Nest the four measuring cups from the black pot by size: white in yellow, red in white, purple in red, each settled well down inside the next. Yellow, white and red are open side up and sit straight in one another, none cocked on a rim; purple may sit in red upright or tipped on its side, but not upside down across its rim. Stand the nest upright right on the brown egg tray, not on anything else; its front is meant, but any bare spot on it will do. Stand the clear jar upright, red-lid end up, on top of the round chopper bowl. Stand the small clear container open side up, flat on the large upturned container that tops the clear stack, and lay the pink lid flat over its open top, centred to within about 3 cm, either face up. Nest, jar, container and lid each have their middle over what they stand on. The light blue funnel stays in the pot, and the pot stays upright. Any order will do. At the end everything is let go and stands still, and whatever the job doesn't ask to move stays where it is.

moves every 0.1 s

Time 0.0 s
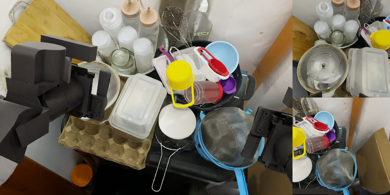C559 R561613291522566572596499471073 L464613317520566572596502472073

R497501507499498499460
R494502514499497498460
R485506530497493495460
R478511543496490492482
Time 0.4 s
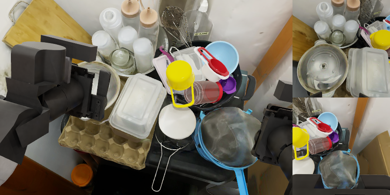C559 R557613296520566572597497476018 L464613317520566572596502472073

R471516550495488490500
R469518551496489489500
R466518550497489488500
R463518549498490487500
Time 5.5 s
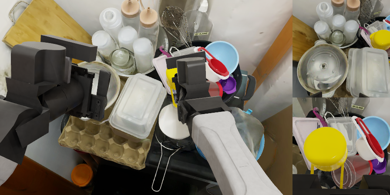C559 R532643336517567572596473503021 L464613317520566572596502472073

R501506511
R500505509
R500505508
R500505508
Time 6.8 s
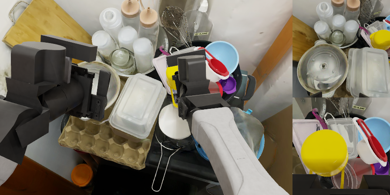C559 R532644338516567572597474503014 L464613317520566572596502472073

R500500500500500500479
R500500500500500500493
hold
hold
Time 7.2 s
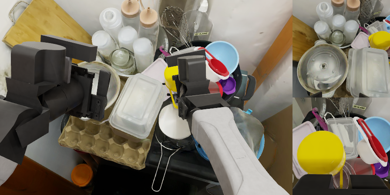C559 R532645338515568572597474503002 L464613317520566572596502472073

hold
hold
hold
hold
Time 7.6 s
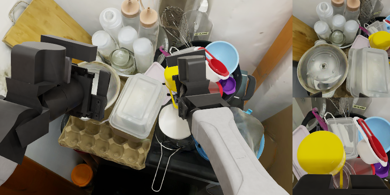C559 R532645338516568572597474503002 L464613317520566572596502472073

hold
R500497499
R500495498501501499498
R500486498
R500479498502502499498
R501467498502502499498
R501458498503502499498
R500450494504500502498
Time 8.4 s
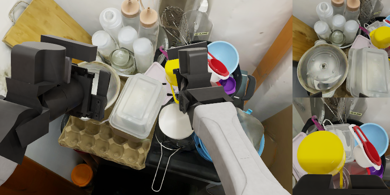C559 R533638340516566573597474502002 L464613317520566572596502472073

R499445490504498505498
R495450485505497513498
R491456484506497521498
R488469482505499529498
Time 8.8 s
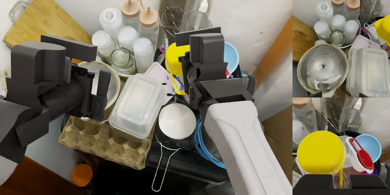C559 R532624339507562578599485503002 L464613317520566572596502472073

R483480481504501535498
R476489478502500539498 L503500500501497495460
R472491477501500542498 L506500499501495490460
R470484476500499543498 L513499497502489478469
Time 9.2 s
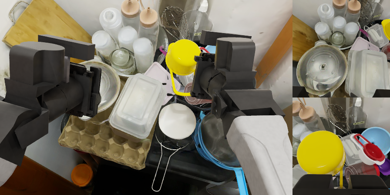C559 R529622333488561578598520500002 L465612317521564574597497475029

R471474476501498543498 L519500495502485468491
R470467473500497542498 L524498494502483460509
R469464471499496541498 L526494496502483456500
R466465469497494541498 L526489497501484453500
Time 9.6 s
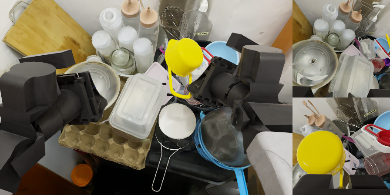C559 R523616327466554577583555498002 L470612314529554579593464491030

R465468468496493541498 L526485497501485452500
R463470468494492541498 L524483495500487451500
R462470468493491541498 L523481493499490451500
R459468469493490541498 L520480491498492451500
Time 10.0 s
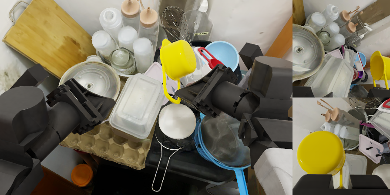C559 R514610319444542571557582497002 L476609312538538585568427502030

R457466469493490540498 L519478490497494451500
R455465467492488539498 L516479487496497452500
R454464466491486538498 L514479485496499453500
R454465461489482535498 L510481485496500459500
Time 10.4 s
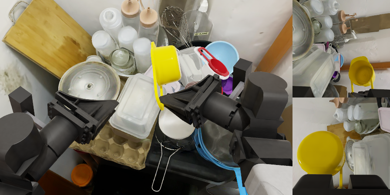C559 R503605312426525562523597489002 L480605307546521586530405508030

R457466457487480532498 L508483486496502464500
R467470457487481527498 L506486490496502473500
R474473459488483522498 L504491493497502480500
R481478466491486516498 L503496496497502488500
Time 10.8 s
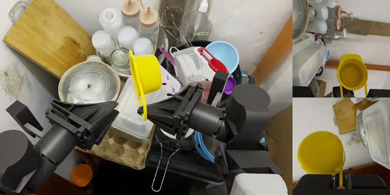C559 R493599302413512547501597477002 L482600305550510586504401509030

R486483472494489511498 L502501497498502493500
R491487480497493507498 L501504498498502496500
R494491484498495504498 L501506499
R495494487499497502498 L501508499
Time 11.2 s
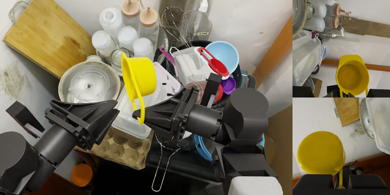C559 R492596299409508542495596473002 L482599304551508585499400509030

R496496488500497501498 L501509499
R496496489 L500508499
R496496489 L500505500
R496497490
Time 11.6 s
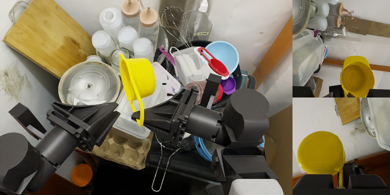C559 R491595298409507540495596473002 L482601304552509585499401511030

R497499494
R499501498
hold
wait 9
L502499505500498501500
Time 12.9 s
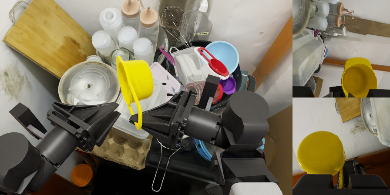C559 R491595296408507539495596473002 L482601304552509585499401511030

L504499511500497502500
L507498517500497503500
L508493520502497503500
L506485518504496502500
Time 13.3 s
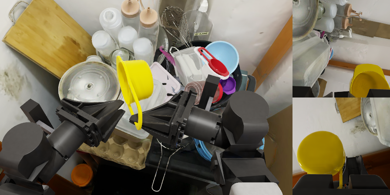C559 R491595296408507539495596473002 L484606309551516585501402517030

L505480516507497501500
L505480513507497500500
L505481513507498500500
L505481511506498500500
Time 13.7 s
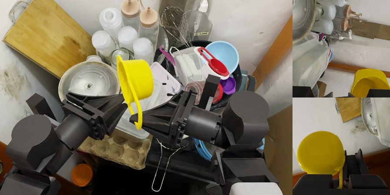C559 R491595296408506539495596474002 L486606312549516586502401517030

L504480509506499500500
L504480509506499499500
L505480510507499499500
L504480508507499499500
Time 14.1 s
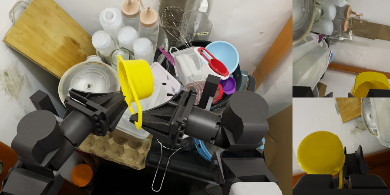C559 R491595297408506540495596473002 L487606314549516586502401517030

L503479506507499499500
L502478504506499499500
L501478504506499499500
L501478504506499499500
L501478504506499499500
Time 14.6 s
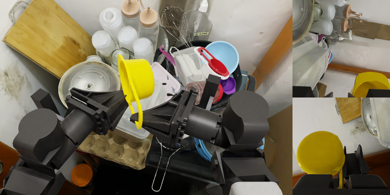C559 R491595297409506540495596474002 L487606315549515586503401516030

R499500498 L501480503506499499500
R499501498 L500482502505499499500
R499502498 L500484501505499498500
R499502498497499500498 L500486501504499498500
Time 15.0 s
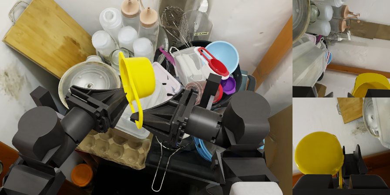C559 R491594297409506540495597476002 L488605316548515586504401515029

R499502498497499500498 L500487500504500498500
R499502498497499500498 L500487500504500498500
R499502498497499500497 L500489500503500498500
R499503498 L500490500503500498500
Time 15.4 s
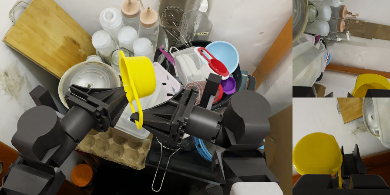C559 R491594297409506540495597475003 L488604316548514586504401514029

R499503499 L500491500503500498500
R499503499 L500492500503500498500
R499503499 L500492500503500498500
R499503499 L500492500502500498500
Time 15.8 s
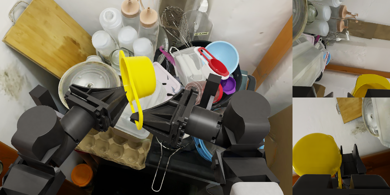C559 R491594297409506540495597474004 L488603316548514586504401514029

R499503499 L500493500
R499503499 L499494500502500498471
R499503499 L499494499502500499471
R499502500 L500499499500500500484
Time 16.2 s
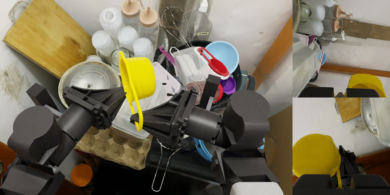C559 R491595296408507539495596473004 L488600316548509587501400510000

L501507499
L500507499
L500507500
L500507499
L500507499
L500507500
L500507500
L500507500
L500507500
L500507500
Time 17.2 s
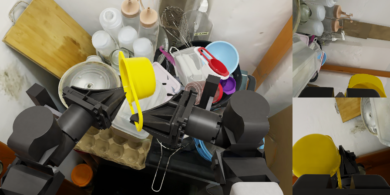C559 R491595296408507539495596473004 L488600316548509587501401510000

L500506499
L500505499
L500505499
L500504500
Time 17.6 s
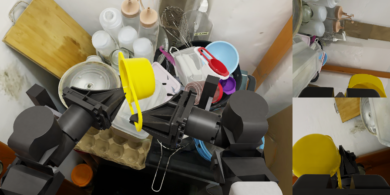C559 R491595296408507539495596472004 L487600316548510587501401511000

L501504500
L501503499
L501503499
L500503500
L500503500
L500503500
L501502500
L501502499
L501502500
L500502500
L500502500
L501502500
L501502500
L500502500
L499505498
L498508495
L496510490
L493512485
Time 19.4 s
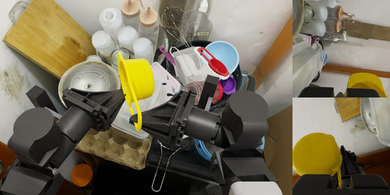C559 R490595296408507538496596473003 L487601315548511587502401511000

L491510481
R501499501 L491508480
R502500503 L494508484
R503500503 L496506486499502500536
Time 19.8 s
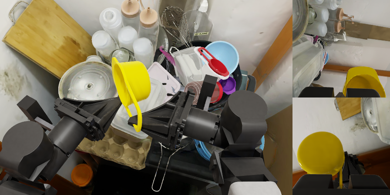C559 R490595295407506537496596473002 L484602310547510588502401511003

R503500504 L496503487499502500536
R502501503 L496498488499502500529
R501502502 L497487488502502499508
R501502502498502500498 L499481489504502498500
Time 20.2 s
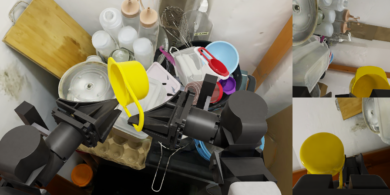C559 R490595295407506537496597475002 L482605308546516587504401516035

R501502502 L500479491505503498500
R501502502 L501479493505503498500
R501502501 L502479495505503498500
R500501501 L502479495506502497500
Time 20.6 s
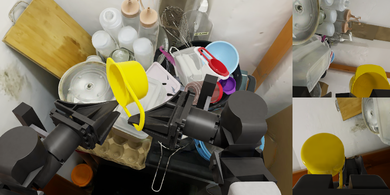C559 R490595296407506537496597474002 L482605307546517587504402517035

L503479495506502497500
L503478496507502497500
L502478496507502497500
L501479497507502497500
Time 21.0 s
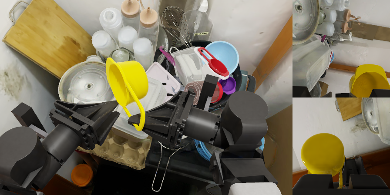C559 R490594295408506538496597474002 L482604306547517587504401517035

L502480497506502497500
R500503502 L503482497505502497500
R500504502 L503484498505502498500
R500505503 L501487499504501498500
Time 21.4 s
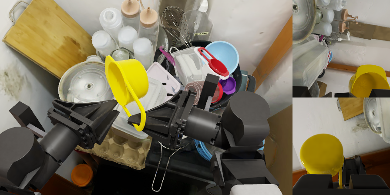C559 R490593295408505538495597476003 L482603306547515587504401515035

R500506503 L501489499504501498500
R500507503497500500497 L501490499504501498500
R500507503497500500497 L501491499503501498500
R500507503497500500497 L502492499503501498500
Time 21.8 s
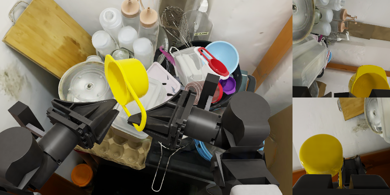C559 R490593295408505538495597476003 L481602306547514587503401515035

R500507503497500500497 L502492499503501499500
R500508503496500500497 L502493500503501499500
R500509503496500500497 L501494500
R500509504495500500497 L501495499
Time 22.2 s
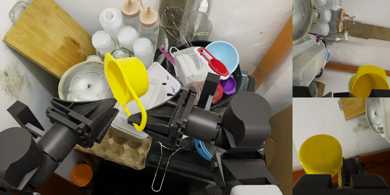C559 R490592295408504538495597477003 L481601306547512587502401513034

R500510504495500500497 L501497499
R500510504495500500497 L501498499
R500510504495500500497 L501498499
R500510504495500500497 L501498499
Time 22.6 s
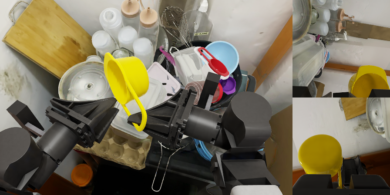C559 R490592295408504538495597478003 L481600306547512587502401512034

R500511504495500500497
R500511504495500500497
R500511504494500500497 L501504499
R500511504494500500497 L501509500
R500512504494500500497 L501516500
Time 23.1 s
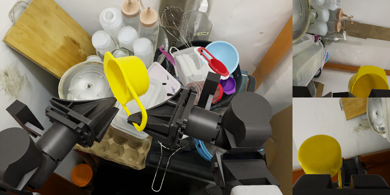C559 R490592295408504538495598479004 L481600306548510587502401511034

R500512504494500499496 L501524500
R500513504494500499496 L498528498499498503500
R500513504494500500496 L495530496498495506500
R500511504495500500496 L493527495497492510500
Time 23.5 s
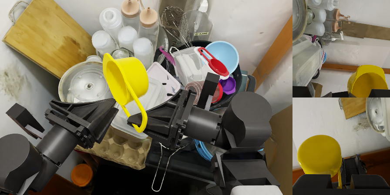C559 R490592294407504537495597478004 L481600306547506588501400506034

R500511506495502500496 L491526496497490512500
R501512508494503499496 L492522498495491511500
R501513510494503499496 L494519500493494509500
R501514510494503499496 L496515502492496508500
